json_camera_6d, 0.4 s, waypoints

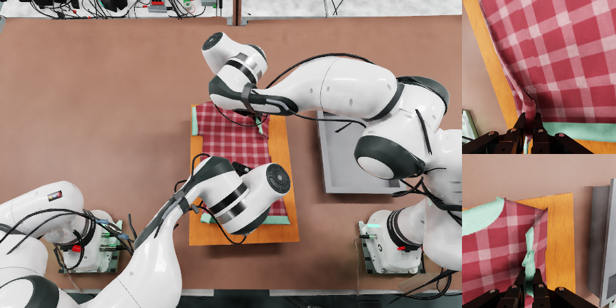R 97 -132 1001, 43 48 77, 90 -11 -43, 12. L -43 166 889, -41 32 85, 88 39 28, 12. Camera 1038, -1 -35 -94
{"right": {"position": [0.097, -0.132, 1.001], "rotation": [0.123, -0.873, 0.472, 0.896, -0.107, -0.431], "gripper": 0.012}, "left": {"position": [-0.043, 0.166, 0.889], "rotation": [0.246, -0.863, 0.442, 0.877, 0.392, 0.276], "gripper": 0.012}}

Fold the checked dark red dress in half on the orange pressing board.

{"right": {"position": [0.097, -0.132, 1.001], "rotation": [0.123, -0.872, 0.473, 0.896, -0.107, -0.430], "gripper": 0.000}, "left": {"position": [-0.044, 0.166, 0.893], "rotation": [0.251, -0.870, 0.425, 0.874, 0.392, 0.287], "gripper": 0.000}}
